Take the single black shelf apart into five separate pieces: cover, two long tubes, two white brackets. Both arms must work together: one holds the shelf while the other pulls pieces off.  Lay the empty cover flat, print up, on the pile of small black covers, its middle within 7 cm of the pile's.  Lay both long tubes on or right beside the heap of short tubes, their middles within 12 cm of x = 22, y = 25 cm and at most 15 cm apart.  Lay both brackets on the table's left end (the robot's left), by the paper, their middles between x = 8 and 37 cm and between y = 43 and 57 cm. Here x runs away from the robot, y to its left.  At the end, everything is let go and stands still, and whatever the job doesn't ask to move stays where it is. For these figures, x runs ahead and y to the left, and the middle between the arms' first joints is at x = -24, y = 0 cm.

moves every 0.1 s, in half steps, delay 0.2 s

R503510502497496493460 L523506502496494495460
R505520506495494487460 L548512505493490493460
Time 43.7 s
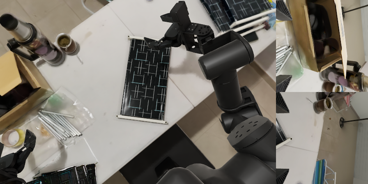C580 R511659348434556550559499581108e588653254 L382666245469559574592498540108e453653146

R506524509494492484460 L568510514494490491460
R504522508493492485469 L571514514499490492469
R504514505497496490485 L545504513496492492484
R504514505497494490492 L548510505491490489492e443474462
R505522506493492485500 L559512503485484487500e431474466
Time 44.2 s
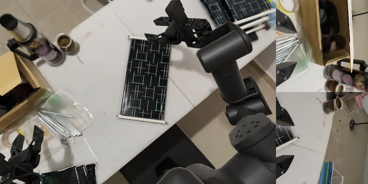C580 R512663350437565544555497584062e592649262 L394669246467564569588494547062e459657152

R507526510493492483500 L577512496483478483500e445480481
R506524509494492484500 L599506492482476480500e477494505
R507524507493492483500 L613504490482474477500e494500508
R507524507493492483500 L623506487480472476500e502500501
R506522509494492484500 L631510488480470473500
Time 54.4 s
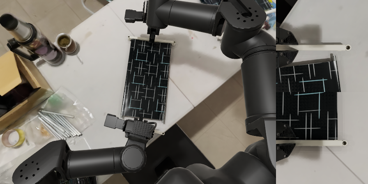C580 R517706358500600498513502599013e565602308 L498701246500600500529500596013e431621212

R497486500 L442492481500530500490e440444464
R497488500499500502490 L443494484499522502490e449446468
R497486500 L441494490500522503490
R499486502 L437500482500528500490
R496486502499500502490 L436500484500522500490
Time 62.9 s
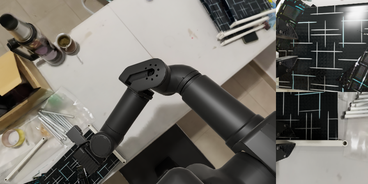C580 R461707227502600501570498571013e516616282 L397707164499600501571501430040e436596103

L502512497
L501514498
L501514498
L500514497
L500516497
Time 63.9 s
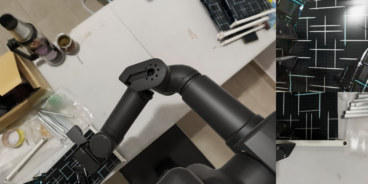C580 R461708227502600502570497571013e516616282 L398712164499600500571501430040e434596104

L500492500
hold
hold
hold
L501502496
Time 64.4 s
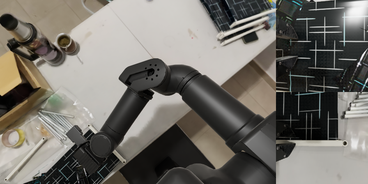C580 R461708227502600502570498571013e516616282 L398711164500600500571500430040e434596104

L501504498
L501506498
L500508497
L498506499
hold
hold
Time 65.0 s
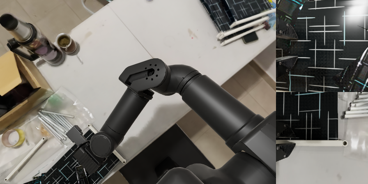C580 R461708227502600502570498571013e516616282 L398711164500600500571500430040e434596104

hold
hold
L498504499
L498504499
L500504497
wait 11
R505500506
R509500511
R517500517
R519498521
R525498527
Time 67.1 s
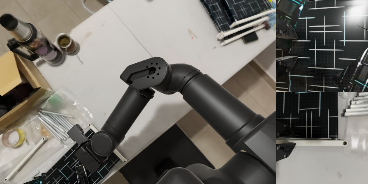C580 R462708228502600501570498571013e518616284 L398712164500600500571500430040e433596105

R528498530
R538498539
R545498547
R550498553
R552496554
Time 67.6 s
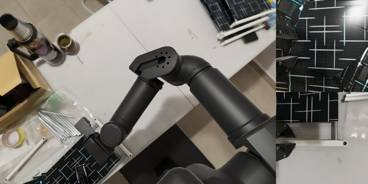C580 R468707234502600501570498571013e524615289 L398712164500600500571501430040e433596105

R547496551
R547498551 L501502498
R550498553e549466535 L501502498
R552498552e548464532 L502504497
R547496551 L502504497
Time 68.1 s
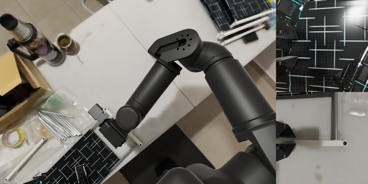C580 R482707248502600501570498571013e538610300 L398712164499600500571501430040e433596105

R542496545 L502504497
R537496538 L502502497
R530498531 L502502497
R519498521 L502502497
R516498516 L502502497
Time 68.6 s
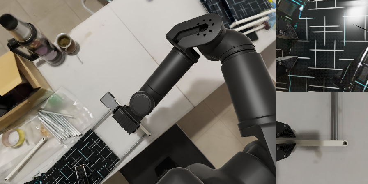C580 R491706257502600501570498571013e548604305 L398712164499600500571501430040e433596105

R514500515 L502504497
R514500515 L502504497
R512498514 L502502497
R512498514 L502502497
R512500514 L502502497
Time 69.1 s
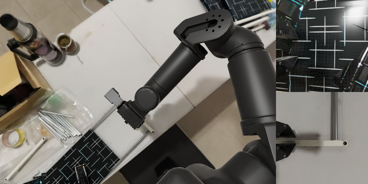C580 R496706262502600501570498571013e553602307 L398712164499600500571501430040e433596105

R511500513 L502504497
R506500509 L502504497
R504500505 L502502497
L502502497
L502502497
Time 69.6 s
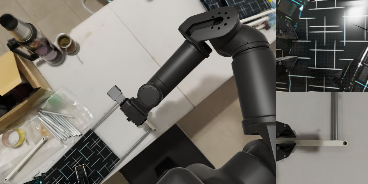C580 R498706264502600501570498571013e556601307 L398712164499600500571501430040e434596105

L502502497
L502502497
L502502497
L502502497
L502502497
L502502497
L502502497
L502502497
L502502497
R500504500 L511484505501500498500
R500510500499500502490 L518464516
R500512500 L530462536506500499500
R502510501 L543470550507500497500
R499506502 L541480542
R499504502500502500514 L541488546504502498500e477492515
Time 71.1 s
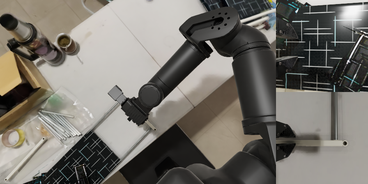C580 R498707264501600501570499571013e557601307 L403706168501600502571501430040e435596103

R500502500500502500514 L546494553504502498500e464492523
R499502502500502500512 L555498554502502497500
R499500502500500500505 L536500533
L533496536504502498500
L542498547504500498500
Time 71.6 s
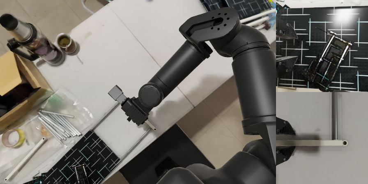C580 R498707264501600501570499571025e557602307 L414704179503600504572500430040e429595108

L554496558505504496500
L530496536
R499510502 L529496535e456484547
R500516500503502500500 L541498546501500498500e435474577
R501522498 L551494556504504498500
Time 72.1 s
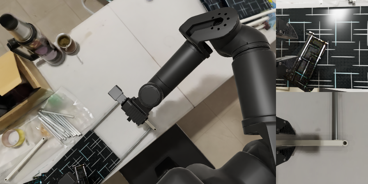C580 R498708264501600501570499571026e557602307 L423704188506600507571501429040e422595114

R501514496 L530498534
R501512498 L531498532501502498500e464482565
R501512498 L542498545502500497500e457482587
R501516498 L544494559
R500510497 L523498536
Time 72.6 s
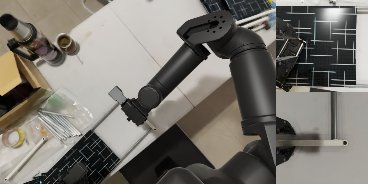C580 R498711264501600502571498571026e555604307 L435704198509599509572500431040e409590133

R500506497500500500475 L529500535503504500500
R501502498500500500475 L540500543504500498500
R501502498500500500483 L553498557505502496500
R501502498500500500488 L532500535
R501502498500500500488 L532500535e497524539
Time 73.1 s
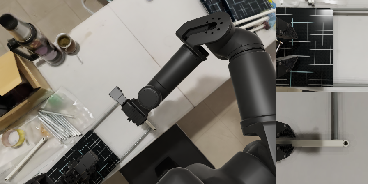C580 R498713264501600502571498571013e555604306 L443704208510599511572501430040e403589150

R501502498500500500488 L542500545502500497500e499530553
L556498559505502496500
L532498535
L533500536502502497500
L542502545502500497500
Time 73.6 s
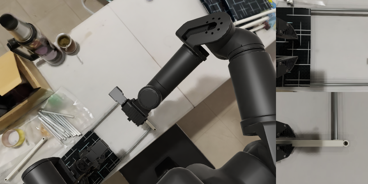C580 R498713264501600502571498571013e555604306 L454704219512598513571501430040e402595165

L551502556505500496500
L537528541e514542542
L525552527e516550529
L514554508
L508544503
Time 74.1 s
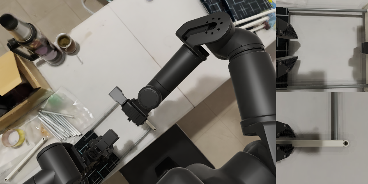C580 R498713264501600502571498571013e555604306 L463707229514598515571501430040e404601176

R512500511 L496524492
R522500521 L492508484
R541500539 L481500479
R550500548 L473498476
R555500554 L468498470
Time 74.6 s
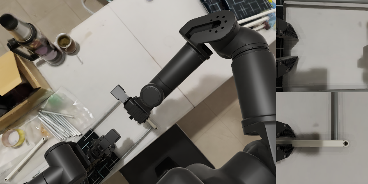C580 R500712267501600502571498571014e559603307 L463715228514598515571500430040e405606176

R553498553 L466498468
R555498554 L466500466
R552498554 L464498467e497488442
R552498554 L468498470e499490443
R551498556 L472498470
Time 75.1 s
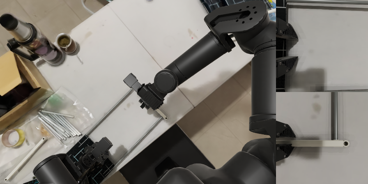C580 R513712279501600502570498571014e573598308 L455715220514598515571500429040e404602165

R547498551 L480500476
R542498547 L483498483
R517478534497500500490 L493474495
R494458525496500502490 L499450504502502501500
R458456514498502506490 L503430517
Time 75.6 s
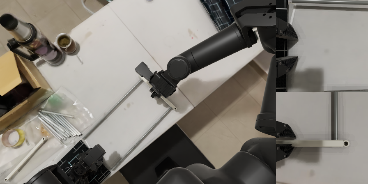C580 R524712290501600501570498571014e583593307 L449714214514598514571500430040e404599155

R438466507499504504490e473498507 L502424518502504501500
R428482498 L490432535
R425492491500504503490 L478442548503504502500
R427498485 L466464562502504504500
R427498485500504500490 L458484569502504504500
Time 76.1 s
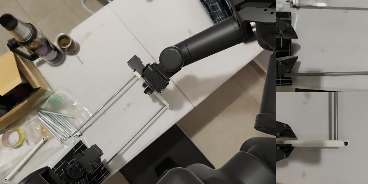C580 R515705292500600499572501570013e580591308 L450700216515598513570499428040e403593153

R426498487 L454494571e497504535
R425498488500502500490 L454496568502502501500e500506532
R453498494 L475498541
R453496494500502503490 L475498541502502501500
R441498490500504500490 L466498554
